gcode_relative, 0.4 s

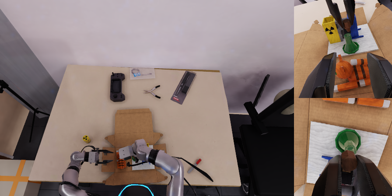R 272 34 86, -8 17 -98, 96 29 -2, 17. L 254 159 107, 10 -97 -21, -97 -5 -24, 35. Camera 67 -23 1098, 48 1 -87, 5 -100 2

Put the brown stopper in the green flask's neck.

T1 G91 G1 X0.1 Y-0.2 Z-0.6 A0.0 B0.0 C0.0 S0.8
T2 G91 G1 X-0.3 Y-0.1 Z0.2 A0.0 B0.0 C0.0 S36.1
